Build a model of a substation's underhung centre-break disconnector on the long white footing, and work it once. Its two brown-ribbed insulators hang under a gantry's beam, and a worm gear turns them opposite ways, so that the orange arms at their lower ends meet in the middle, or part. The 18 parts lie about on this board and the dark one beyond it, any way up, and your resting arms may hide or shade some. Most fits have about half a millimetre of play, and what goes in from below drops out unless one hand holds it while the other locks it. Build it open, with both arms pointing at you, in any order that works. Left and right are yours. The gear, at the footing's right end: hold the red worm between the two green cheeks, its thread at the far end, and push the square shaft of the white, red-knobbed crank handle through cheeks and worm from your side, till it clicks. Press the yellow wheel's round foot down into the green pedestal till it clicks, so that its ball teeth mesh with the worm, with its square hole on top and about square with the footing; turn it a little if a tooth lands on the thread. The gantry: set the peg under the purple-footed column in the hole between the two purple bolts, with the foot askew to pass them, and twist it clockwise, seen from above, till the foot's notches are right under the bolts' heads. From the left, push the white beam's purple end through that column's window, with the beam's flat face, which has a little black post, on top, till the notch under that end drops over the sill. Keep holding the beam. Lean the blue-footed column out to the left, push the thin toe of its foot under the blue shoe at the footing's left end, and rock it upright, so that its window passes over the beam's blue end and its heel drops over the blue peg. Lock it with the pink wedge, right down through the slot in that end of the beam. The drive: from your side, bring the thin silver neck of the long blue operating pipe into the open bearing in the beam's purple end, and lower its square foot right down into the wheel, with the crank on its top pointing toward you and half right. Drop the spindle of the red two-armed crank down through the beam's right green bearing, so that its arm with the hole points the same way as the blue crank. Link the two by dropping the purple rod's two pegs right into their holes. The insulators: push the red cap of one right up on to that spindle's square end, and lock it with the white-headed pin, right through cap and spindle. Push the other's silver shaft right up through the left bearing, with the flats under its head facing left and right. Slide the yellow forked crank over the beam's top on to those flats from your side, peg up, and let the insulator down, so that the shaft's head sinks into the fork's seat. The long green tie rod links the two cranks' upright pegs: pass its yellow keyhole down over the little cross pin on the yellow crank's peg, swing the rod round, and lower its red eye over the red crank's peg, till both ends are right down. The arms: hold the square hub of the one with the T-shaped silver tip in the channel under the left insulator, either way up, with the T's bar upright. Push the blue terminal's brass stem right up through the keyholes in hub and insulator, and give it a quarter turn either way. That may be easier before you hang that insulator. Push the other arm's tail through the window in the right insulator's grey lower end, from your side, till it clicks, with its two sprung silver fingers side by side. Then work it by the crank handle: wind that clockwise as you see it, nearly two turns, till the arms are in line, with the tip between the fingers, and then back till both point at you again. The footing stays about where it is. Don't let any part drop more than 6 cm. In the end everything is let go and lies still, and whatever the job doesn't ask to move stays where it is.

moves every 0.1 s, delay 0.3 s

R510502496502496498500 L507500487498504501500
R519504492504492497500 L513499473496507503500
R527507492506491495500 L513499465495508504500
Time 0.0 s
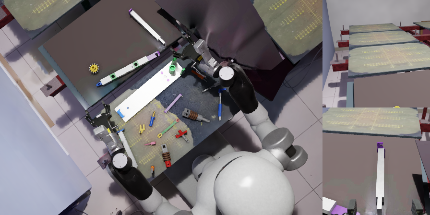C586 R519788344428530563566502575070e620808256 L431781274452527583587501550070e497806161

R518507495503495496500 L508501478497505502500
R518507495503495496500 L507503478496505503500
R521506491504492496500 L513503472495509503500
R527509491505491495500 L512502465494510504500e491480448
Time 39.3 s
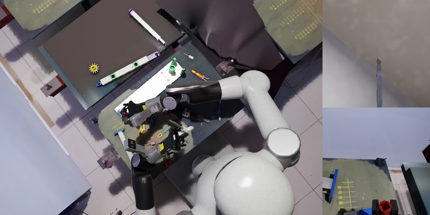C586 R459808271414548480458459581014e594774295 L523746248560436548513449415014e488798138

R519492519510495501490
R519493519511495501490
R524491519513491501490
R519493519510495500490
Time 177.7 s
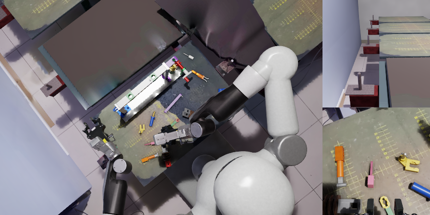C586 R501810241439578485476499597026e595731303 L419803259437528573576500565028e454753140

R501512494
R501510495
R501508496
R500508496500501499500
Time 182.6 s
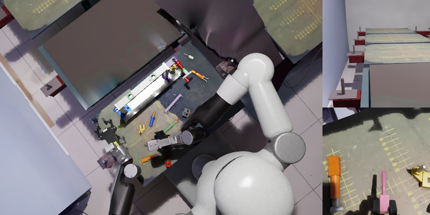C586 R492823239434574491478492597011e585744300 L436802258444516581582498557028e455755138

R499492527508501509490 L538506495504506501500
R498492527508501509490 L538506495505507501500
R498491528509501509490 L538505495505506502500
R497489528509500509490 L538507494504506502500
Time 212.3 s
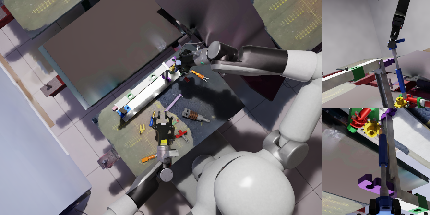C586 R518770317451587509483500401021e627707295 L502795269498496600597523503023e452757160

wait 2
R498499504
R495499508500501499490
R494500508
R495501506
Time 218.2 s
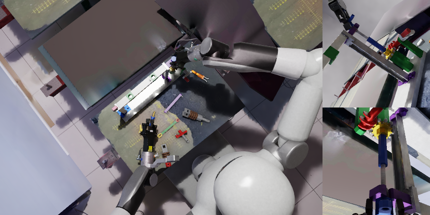C586 R514776323452587509482501402029e620707296 L488811261507507599557582490023e452753147

hold
hold
hold
hold
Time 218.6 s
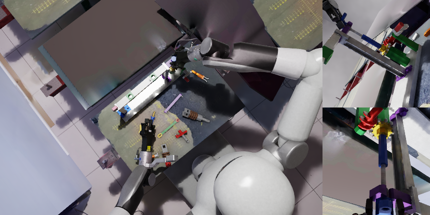C586 R514776323452587510482501402029e621707296 L487813261508508599552585490023e452753148

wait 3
R506491499
R511481497
R513477485498501499500
R514480474497503497500
R511485476498503497500
R510490474497503497500
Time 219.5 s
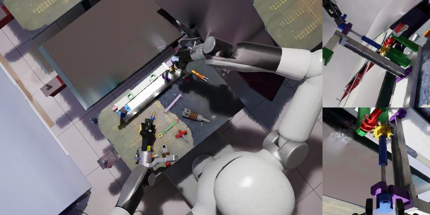C586 R518772320454588508481499402029e624705294 L487813261508507599552585490023e452753148

R511495468495504495500
R511496466495504493500
R506497481498502496500
R505500481498503496500
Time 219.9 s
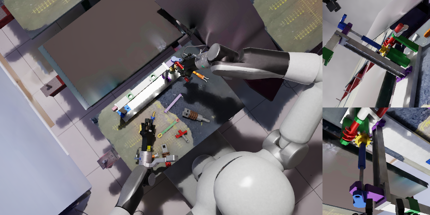C586 R523768308459591505474494404029e626701291 L487813261508507599552585490023e452753148

R508504470494506494500
R509503465495506492500e492487491
R506501482498503495500e497501501
R503506479496502496500
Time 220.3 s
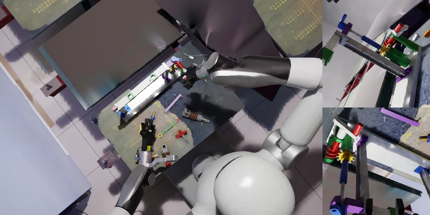C586 R526769297466594500468488406029e624695287 L487813261508507599552585490023e452753148

R505512471493506493500
R506512469494506492500
R505514471494506492500e485497500
R504518471494507491500e484504506
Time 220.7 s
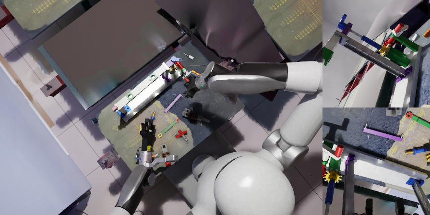C586 R528771286475597495460484410029e621691284 L487813261508507599552585490023e452753148

R503519471493506492500
R502522473493505492500
R500526475493506491500e477509510
R501527476493506491500e478515515
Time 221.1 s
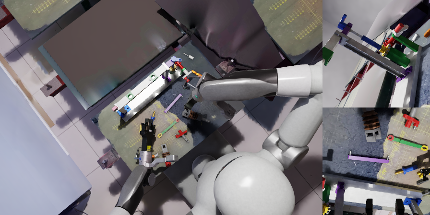C586 R529777275485598488449481416029e614690284 L487813261508507599552585490023e452753148

R498528476492506493500
R497530479493506492500
R497532479493506491500
R495533483493506492500e474528517
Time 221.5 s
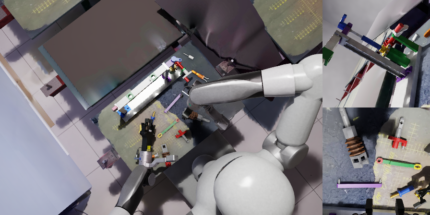C586 R529787265494598479440479423029e605693286 L487813261508507599552585490023e452753148

R494534485493506493500e477535520
R494533484492506494500
R497522489495503495500
R496518494497502496500
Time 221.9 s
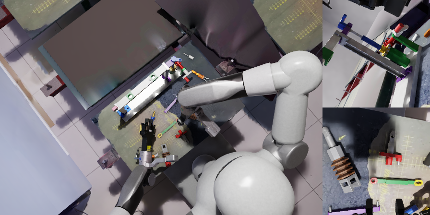C586 R527800259502595470431479431029e595699290 L487813261508507599552585490023e452753148

R495518497498502497500e490522508
R496518496497502497500e492524510
R496514495497502498500
R497511498498502498500
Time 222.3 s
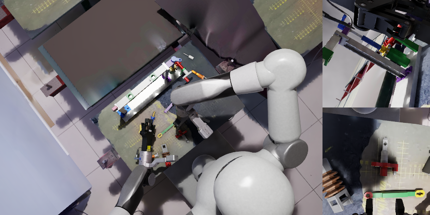C586 R525808256506594466427481434029e589707293 L487813261508507599552585490023e452753148

R498509498
R498508498499501499500
R498508498499501498500e497512504
R498508499e497513504
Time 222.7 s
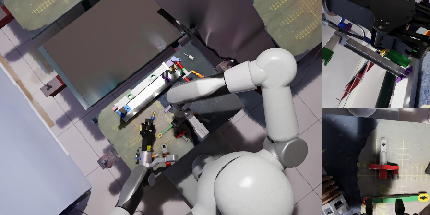C586 R523813255507592462425480437029e586713295 L487813261508507599552585490023e452753148

R498507497498501499500
R499504499
R500502499
hold
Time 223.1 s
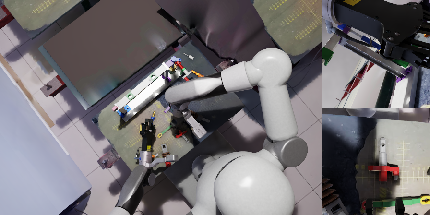C586 R523816255508592461424481438029e585717296 L487813261508507599552585490023e452753148

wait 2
R501512493
R502522489
R505525488501500499500
R504519490
